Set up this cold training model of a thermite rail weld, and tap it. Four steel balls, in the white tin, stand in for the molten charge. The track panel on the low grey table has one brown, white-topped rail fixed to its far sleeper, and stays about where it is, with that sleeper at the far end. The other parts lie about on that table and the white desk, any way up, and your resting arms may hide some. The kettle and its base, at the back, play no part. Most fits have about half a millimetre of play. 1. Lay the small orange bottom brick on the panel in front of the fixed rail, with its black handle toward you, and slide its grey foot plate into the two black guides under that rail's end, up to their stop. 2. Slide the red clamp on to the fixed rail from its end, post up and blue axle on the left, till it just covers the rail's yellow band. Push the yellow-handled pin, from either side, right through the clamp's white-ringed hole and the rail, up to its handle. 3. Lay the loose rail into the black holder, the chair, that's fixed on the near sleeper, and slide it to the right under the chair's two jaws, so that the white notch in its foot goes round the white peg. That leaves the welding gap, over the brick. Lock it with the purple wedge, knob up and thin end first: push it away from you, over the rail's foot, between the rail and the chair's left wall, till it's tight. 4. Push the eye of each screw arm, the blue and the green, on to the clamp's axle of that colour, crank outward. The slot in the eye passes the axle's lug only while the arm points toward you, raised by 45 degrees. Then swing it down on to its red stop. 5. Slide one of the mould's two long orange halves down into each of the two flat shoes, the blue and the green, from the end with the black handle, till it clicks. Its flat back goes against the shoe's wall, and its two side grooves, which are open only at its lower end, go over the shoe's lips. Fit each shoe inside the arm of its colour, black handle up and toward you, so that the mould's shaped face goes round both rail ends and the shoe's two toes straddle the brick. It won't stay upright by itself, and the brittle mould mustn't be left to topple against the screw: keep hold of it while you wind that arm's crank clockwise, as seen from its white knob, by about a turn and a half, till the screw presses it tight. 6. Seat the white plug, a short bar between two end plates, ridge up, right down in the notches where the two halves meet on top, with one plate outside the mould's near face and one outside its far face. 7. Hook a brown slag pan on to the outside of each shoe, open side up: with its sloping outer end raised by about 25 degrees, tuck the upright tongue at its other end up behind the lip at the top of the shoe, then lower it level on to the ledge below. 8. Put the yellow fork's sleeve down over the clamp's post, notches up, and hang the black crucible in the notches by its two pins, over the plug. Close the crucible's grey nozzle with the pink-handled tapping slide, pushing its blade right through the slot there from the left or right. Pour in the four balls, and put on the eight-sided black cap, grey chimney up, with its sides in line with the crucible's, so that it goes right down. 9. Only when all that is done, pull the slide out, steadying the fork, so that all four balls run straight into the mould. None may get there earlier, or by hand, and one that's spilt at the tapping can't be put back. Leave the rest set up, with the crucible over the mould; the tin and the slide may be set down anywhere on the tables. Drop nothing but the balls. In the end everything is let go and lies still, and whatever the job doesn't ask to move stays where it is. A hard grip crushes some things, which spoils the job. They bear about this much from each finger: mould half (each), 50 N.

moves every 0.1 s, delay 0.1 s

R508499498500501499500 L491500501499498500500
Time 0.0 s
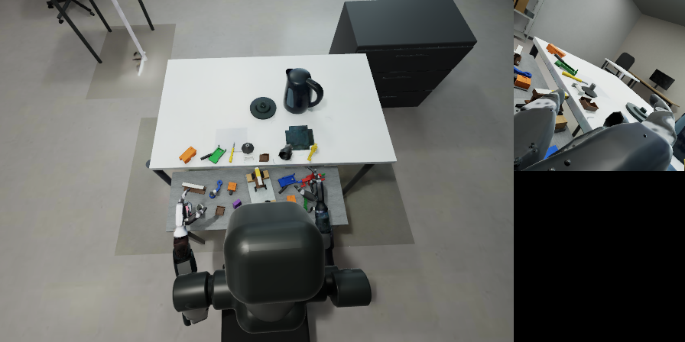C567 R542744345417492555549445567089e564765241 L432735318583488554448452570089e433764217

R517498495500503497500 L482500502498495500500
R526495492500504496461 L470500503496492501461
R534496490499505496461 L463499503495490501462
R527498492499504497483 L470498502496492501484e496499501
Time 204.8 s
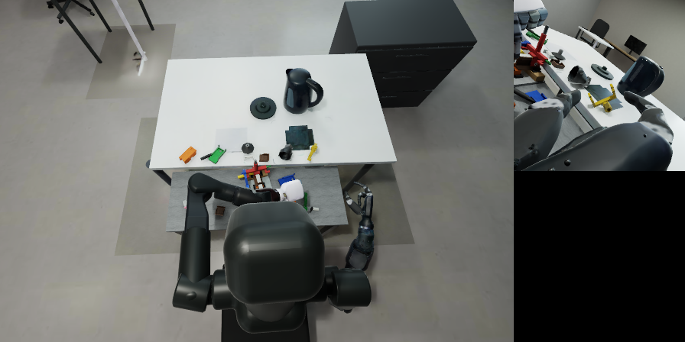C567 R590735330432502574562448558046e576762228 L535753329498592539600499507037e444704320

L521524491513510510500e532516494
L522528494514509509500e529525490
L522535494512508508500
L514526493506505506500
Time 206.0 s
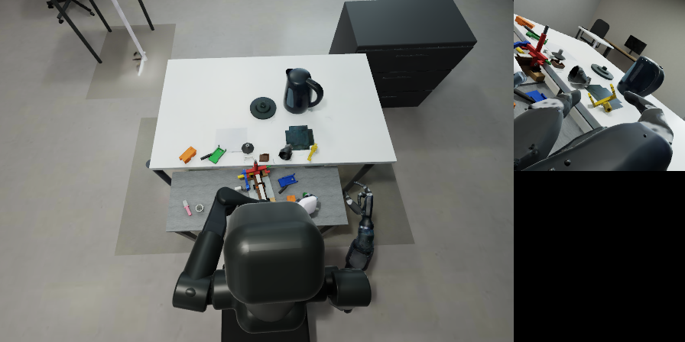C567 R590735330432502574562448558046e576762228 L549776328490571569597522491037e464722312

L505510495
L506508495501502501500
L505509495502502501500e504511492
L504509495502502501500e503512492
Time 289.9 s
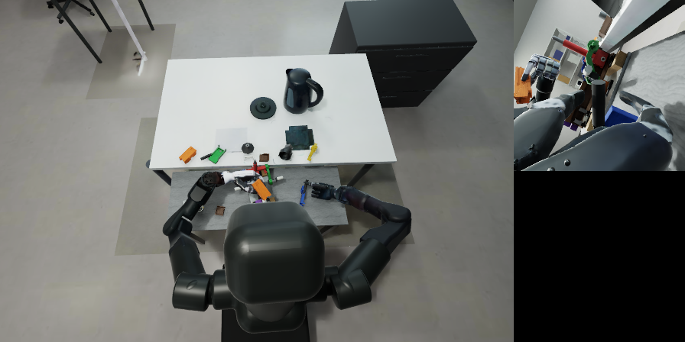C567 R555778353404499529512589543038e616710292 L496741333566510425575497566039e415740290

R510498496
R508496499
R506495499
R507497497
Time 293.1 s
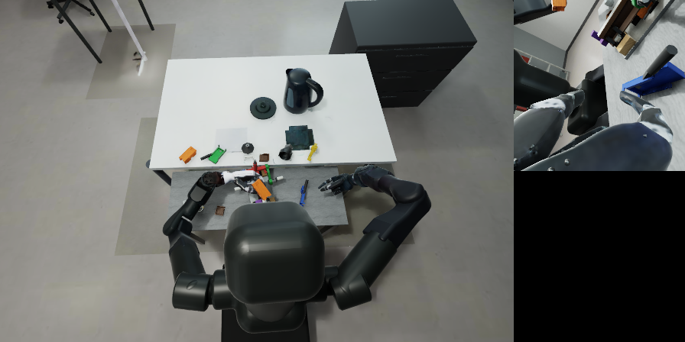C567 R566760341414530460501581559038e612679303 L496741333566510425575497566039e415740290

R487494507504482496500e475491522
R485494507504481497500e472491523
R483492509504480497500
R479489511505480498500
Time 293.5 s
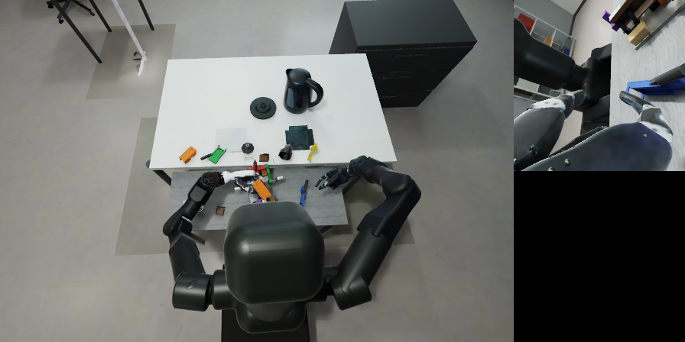C567 R563758342427535442490579561038e604677310 L496741333566510425575497566039e415740290

R478489511505481499500
R477488510505481500500
R478488511506481500500
R477487511507481499500
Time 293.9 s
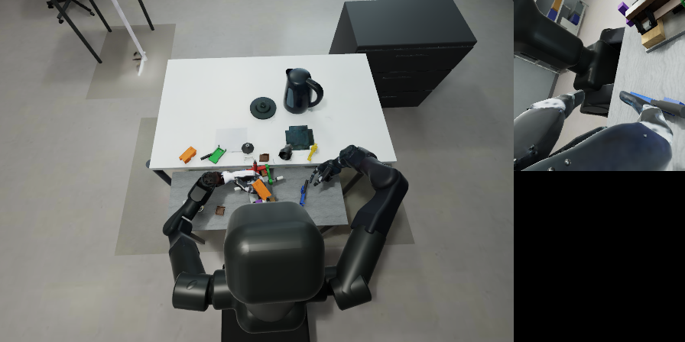C567 R556754344443539428474575561038e596675315 L496741333566510425575497566039e415740290

R477486512507481499500
R477485513508482499500
R479487514509482499500
R483490513509483498500
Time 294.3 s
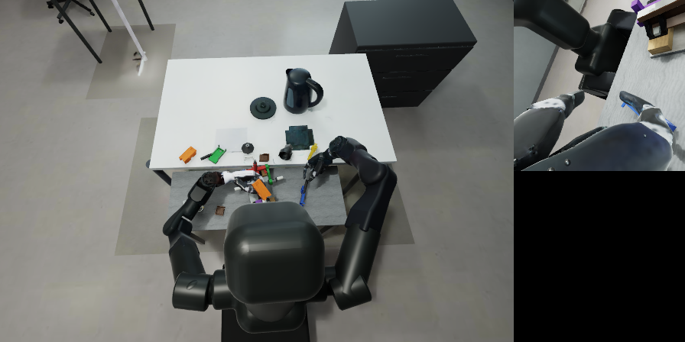C567 R549749348462547420460570560038e587674319 L496741333566510425575497566039e415740290

R486493514510484497500
R490499514511484495500
R494503513511485494500
R498510511511486493500
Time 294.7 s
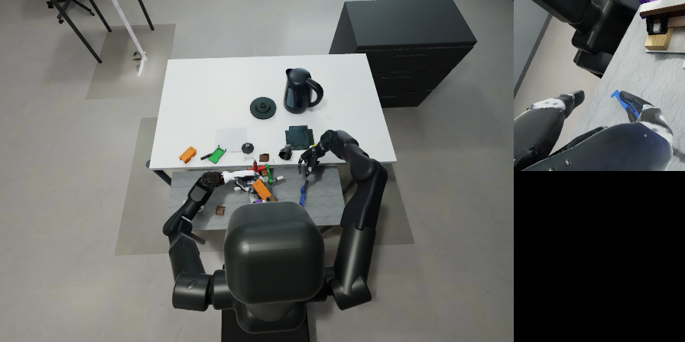C567 R545747352481558421450563559038e580672321 L496741333566510425575497566039e415740290

R502516510511487492500
R504522507510487491500
R505525504509486491500e495511503
R505528501507485490500e497514502
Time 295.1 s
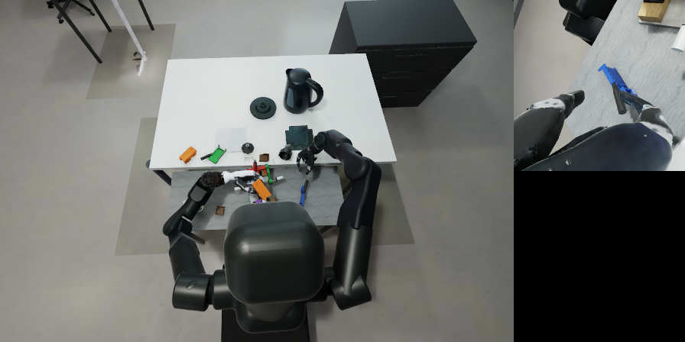C567 R547753357503571430446560559038e576672322 L496741333566510425575497566039e415740290

R503530499506487492500
R501523496503492495500
R502520495502492495500
R504520497503491494500
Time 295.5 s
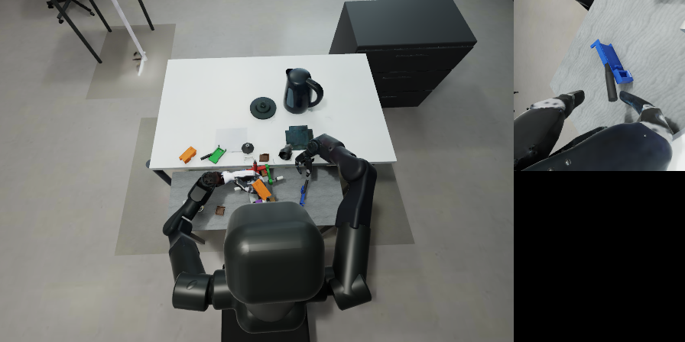C567 R548761357518576437443560556038e575676323 L496741333566510425575497566039e415740290

R503520497503491495500
R500515496502494497500e501511500
R501513496501495497500e503510500
R500512496501496498500
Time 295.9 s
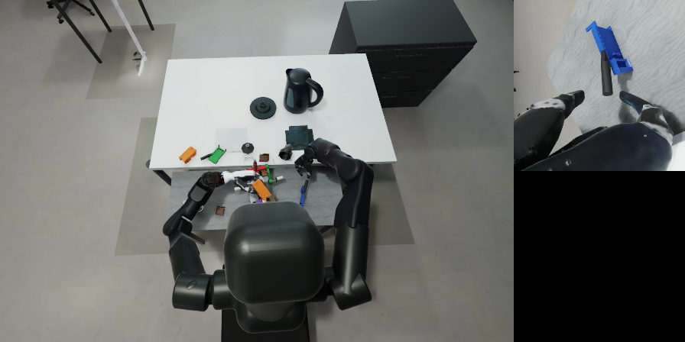C567 R550767357531577444441561552038e573678324 L496741333566510425575497566039e415740290

R503511496501496497500
R502510497501495497500
R502510498501495497500
R500510498501496497500
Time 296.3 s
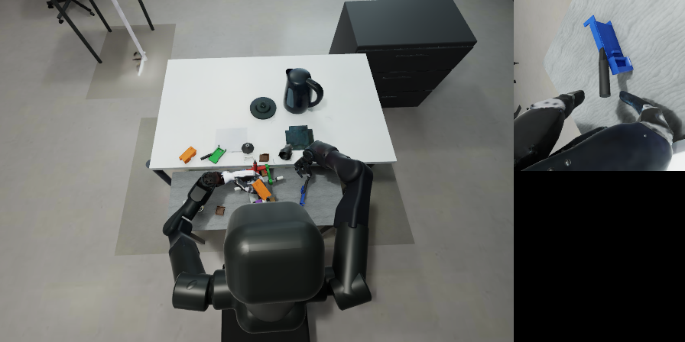C567 R551770356536577447440562551038e573680324 L496741333566510425575497566039e415740290

R500510497501496498500e501509500
R499507498500497499500e503507499
R499504498
R501503499
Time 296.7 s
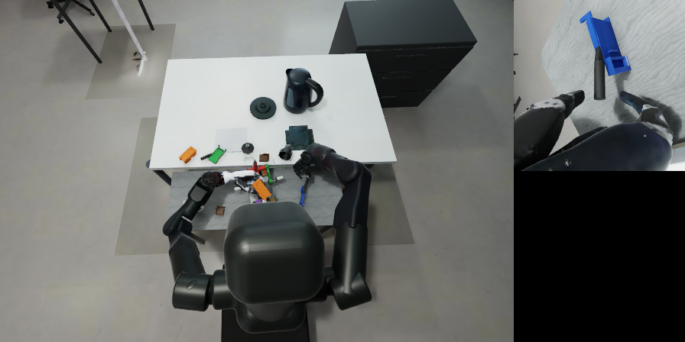C567 R551772355539577450439563549038e573682324 L496741333566510425575497566039e415740290

hold
hold
hold
hold
hold
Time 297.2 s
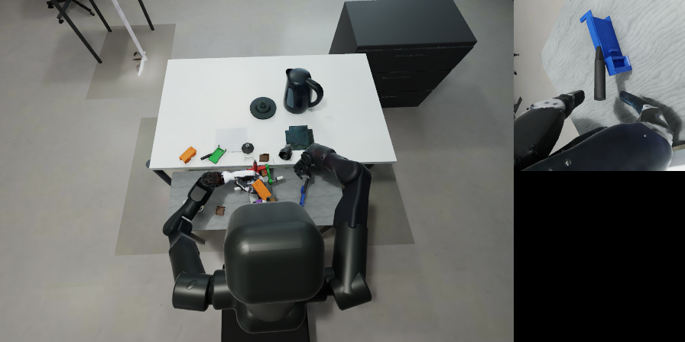C567 R552773355540577449440563549038e573682324 L496741333566510425575497566039e415740290

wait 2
R502504497
R505509494501501499500
R506511492
R506510492
R506508494
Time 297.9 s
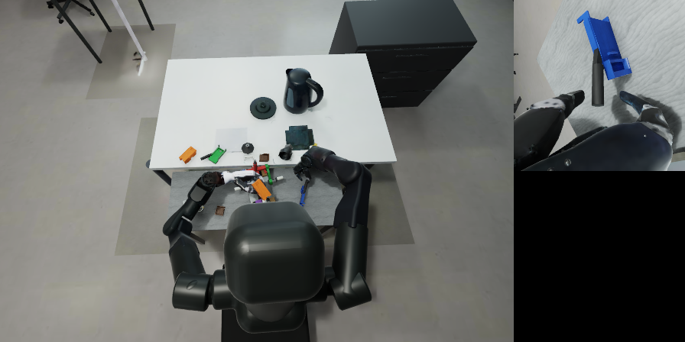C567 R552776353540577450440563549038e574683323 L496741333566510425575497566039e415740290

R505507495
R503504497
R502502498
R501500500500500500463e505503498
